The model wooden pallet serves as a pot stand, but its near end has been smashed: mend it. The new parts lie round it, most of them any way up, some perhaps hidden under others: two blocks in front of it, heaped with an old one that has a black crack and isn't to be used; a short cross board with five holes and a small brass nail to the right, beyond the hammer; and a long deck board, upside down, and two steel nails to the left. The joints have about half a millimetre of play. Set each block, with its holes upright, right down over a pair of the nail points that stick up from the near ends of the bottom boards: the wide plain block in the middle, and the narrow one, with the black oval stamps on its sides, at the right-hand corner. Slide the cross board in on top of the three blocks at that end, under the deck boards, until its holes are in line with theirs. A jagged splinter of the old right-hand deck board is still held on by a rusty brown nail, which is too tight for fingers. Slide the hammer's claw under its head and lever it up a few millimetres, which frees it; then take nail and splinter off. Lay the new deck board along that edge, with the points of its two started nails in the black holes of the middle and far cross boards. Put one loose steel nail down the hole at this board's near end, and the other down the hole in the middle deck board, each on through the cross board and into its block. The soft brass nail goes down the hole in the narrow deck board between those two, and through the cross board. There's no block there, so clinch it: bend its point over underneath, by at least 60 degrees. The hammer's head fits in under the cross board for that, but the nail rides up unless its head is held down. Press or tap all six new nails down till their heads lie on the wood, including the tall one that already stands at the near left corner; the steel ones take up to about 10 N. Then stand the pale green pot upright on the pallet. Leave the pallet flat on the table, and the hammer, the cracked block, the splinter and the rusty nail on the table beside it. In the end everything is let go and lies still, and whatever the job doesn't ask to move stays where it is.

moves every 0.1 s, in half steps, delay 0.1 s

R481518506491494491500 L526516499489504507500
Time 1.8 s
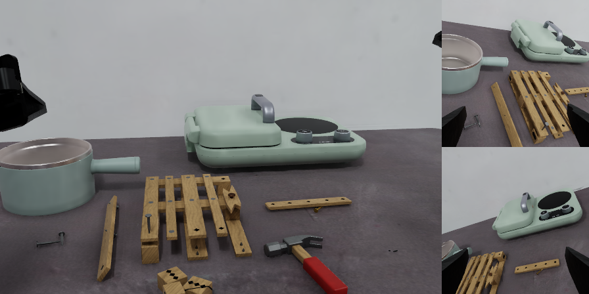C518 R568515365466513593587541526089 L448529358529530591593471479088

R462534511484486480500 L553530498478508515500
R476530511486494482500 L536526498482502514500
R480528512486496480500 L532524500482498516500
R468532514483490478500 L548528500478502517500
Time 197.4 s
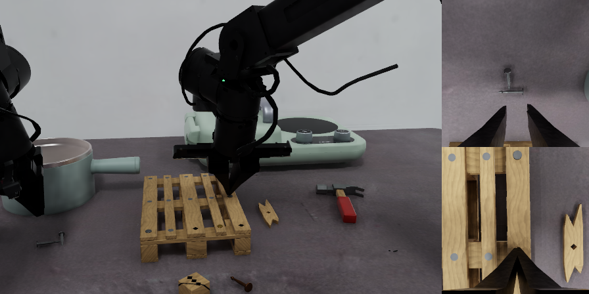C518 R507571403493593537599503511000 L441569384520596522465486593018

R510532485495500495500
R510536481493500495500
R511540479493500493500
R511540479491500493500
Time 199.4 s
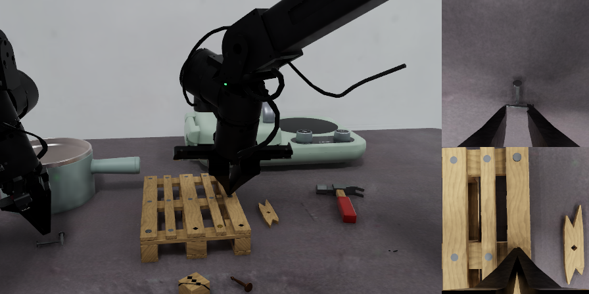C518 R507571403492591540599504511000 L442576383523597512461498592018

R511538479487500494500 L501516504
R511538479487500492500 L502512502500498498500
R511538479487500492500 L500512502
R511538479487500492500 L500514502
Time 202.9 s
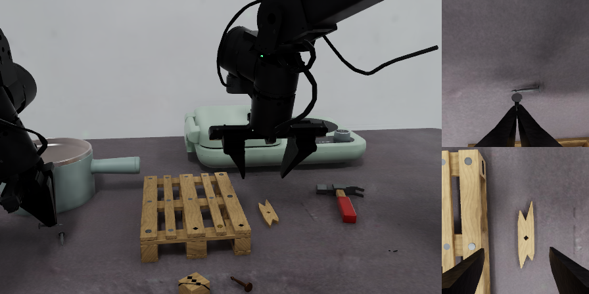C518 R522564403495594533599501510068 L446573382528595517481489597002

R569492511502498498511 L522484503518528498499
R571492509502498500507 L522486503518528498499
R567492510 L524486505518526498499
R567492510 L524486505518526498499
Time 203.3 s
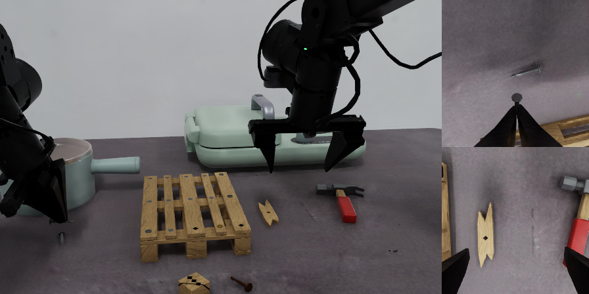C518 R536562405495594534600502510087 L450572382532593520497480598002

R569492509 L524484503520528498499
R567492508 L522484505520528498499
R539496507 L526484505522532499499
R510500503 L530484504526536499499
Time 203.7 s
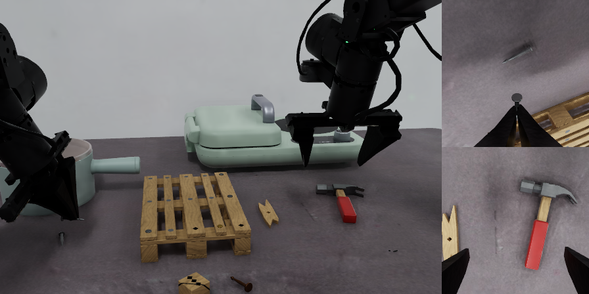C518 R548561407495594534600502509087 L453571382535590524510471595002

L534482504528538499499
L534480506530538500499
L534482506530538500499
L534482506531540498499
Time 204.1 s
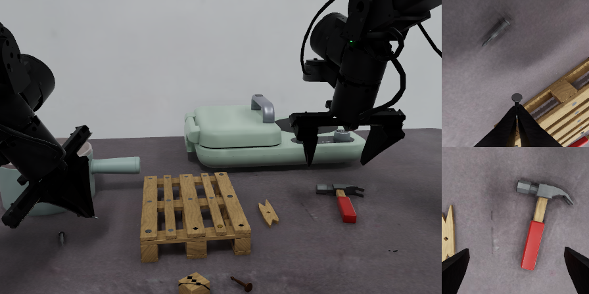C518 R549561407495594534599502511087 L459569381542586528532457584002

L534482506531540498499
L534482506532538500499
L534480506532538500499
L534480506532538500499
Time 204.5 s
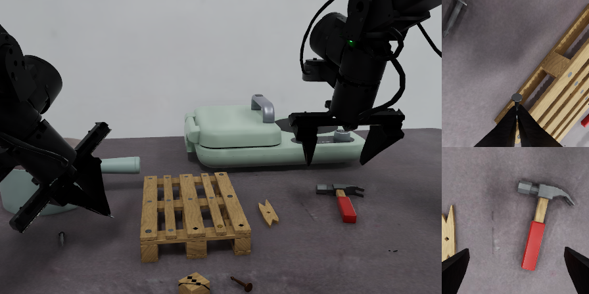C518 R549560407495594534599502511087 L464569381548582531548446569002

L534480506534538500499
L536480504534538498499
L535480506534538498499
L535480506534538498499
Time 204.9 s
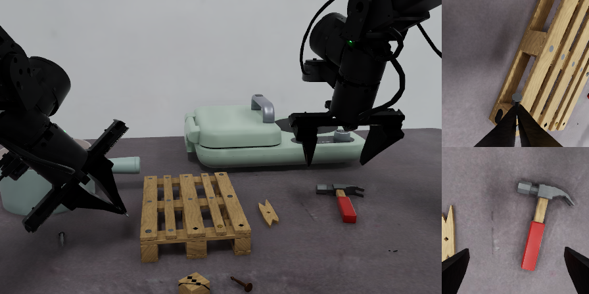C518 R549561407495594534599502511087 L471567381556576532562435544002

L535480506536538500499
L536482504536536500499
L536482504536536498499
L534480504536536498499
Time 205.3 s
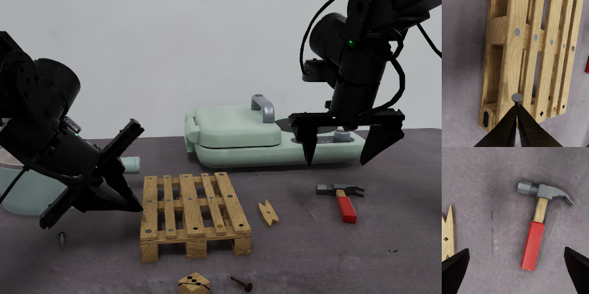C518 R549561407495594534599502511087 L477566380563571533569430517002

L535480506538536499499
L536482504538536499499
L536480504538536499499
L536480504539534497499
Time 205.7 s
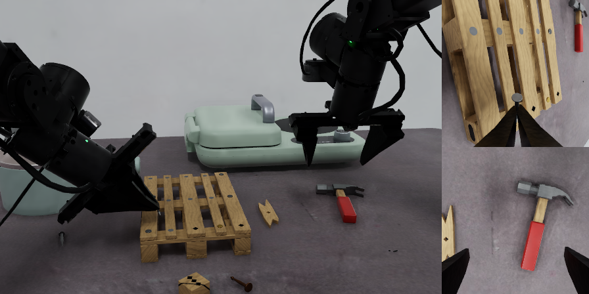C518 R549561407495594534599501511087 L482566380569565532570430489002

L536480504541534497499
L536480502541534497499
L536478502541534497499
L536480502541534497499
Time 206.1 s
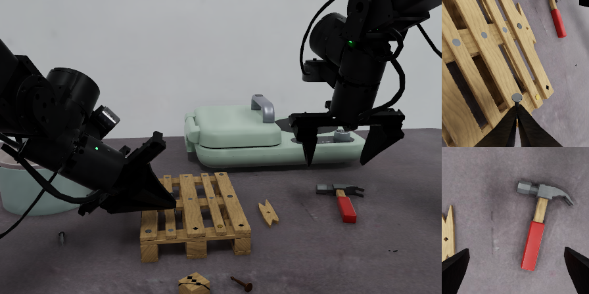C518 R549561407495594534599501511087 L488565380576558530565435462002

L534480502541534497499
L534480500541534497499
L536480500541534497499
L536482500541532497499
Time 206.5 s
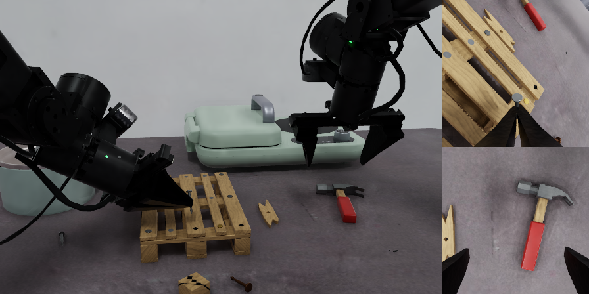C518 R549561407495594534599501511087 L494565379581552527556445437002

L536480502543532495499
L536478502543532495499
L536478502543532495499
L536480500543532493499
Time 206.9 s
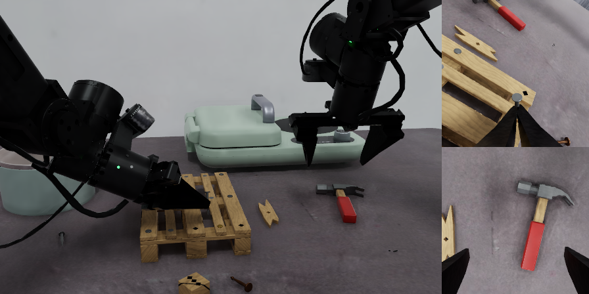C518 R549561407495594534599501511087 L499565379585547523544459420002

L534482500543532493499
L534482500543530493499
L534484500543528493499
L530486500539526493499
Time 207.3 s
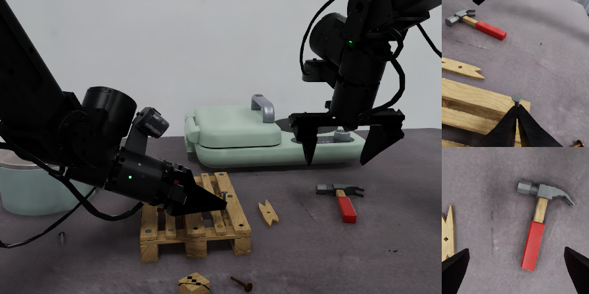C518 R549561407495594534599501511087 L504565379589542517528478407002

L524484501531522494499
L518488500523516493499
L512494499517512494499
L510500499513510496499
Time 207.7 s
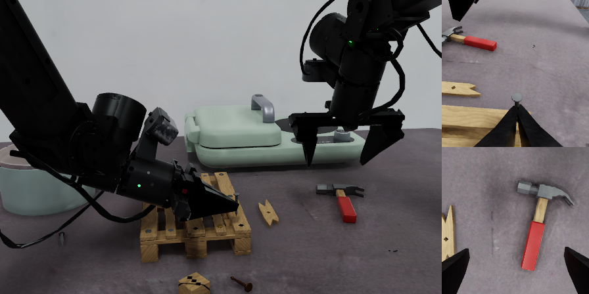C518 R549561407495594534599501511087 L508565379592537513517494402002

L510500497513510496499
L510498497511510495499
L508492499509508495499
L506488499507506495499
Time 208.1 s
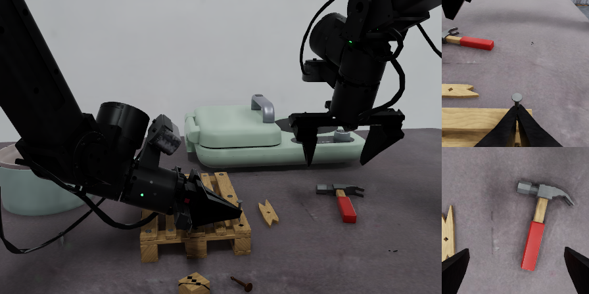C518 R549561407495594534599501511087 L509568379592536512513499401002

L504484499507504495499
L504486499505504495499
L504488499502504496499
L504486499502504496499
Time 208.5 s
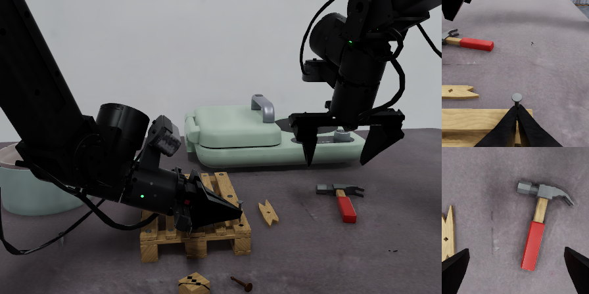C518 R549561407495594534599501511087 L509568379593536512513500401002

L504490499
L502492498
L502494500
hold
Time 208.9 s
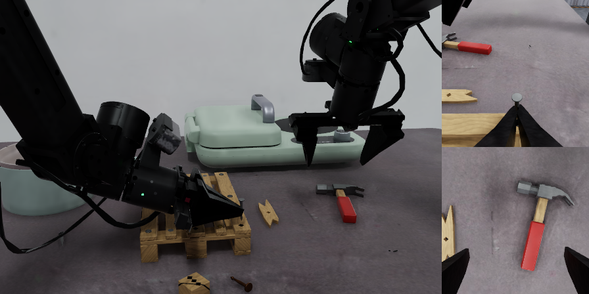C518 R549561407495594534599501511087 L510567378593534511512500401002

hold
hold
L500506498
L500512498502500502499
L500512498
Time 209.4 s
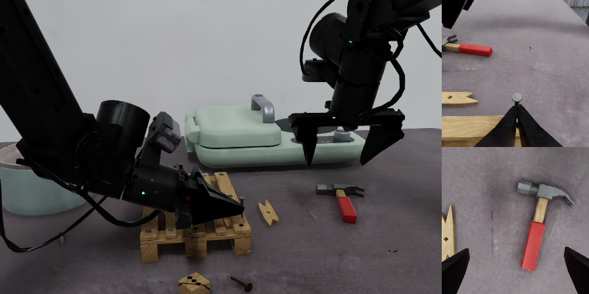C518 R549561407495594534599501511087 L510566378593534511511501401002

L498510498
L498508500
L498508500
L498508500
L496508500
L498506502
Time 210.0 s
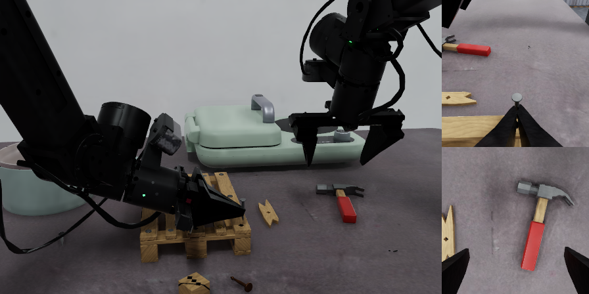C518 R549561407495594534599501511087 L510567378593534511511502401002

L498504502
hold
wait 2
L500506500
L500510500
